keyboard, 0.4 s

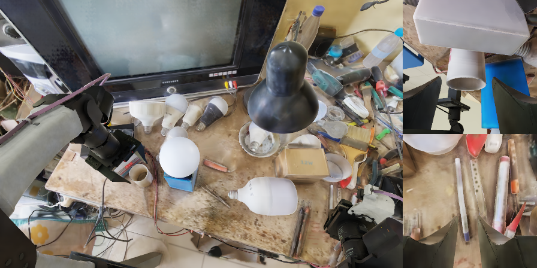R 370 605 58, 37 61 70, 91 -8 -41, 24. L -187 551 167, 15 98 -10, 56 0 83, 65. Camera 628, 0 89 45, 100 0 0

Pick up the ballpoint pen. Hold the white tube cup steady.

R> f3 w1 x1 L> d1 f10 s1
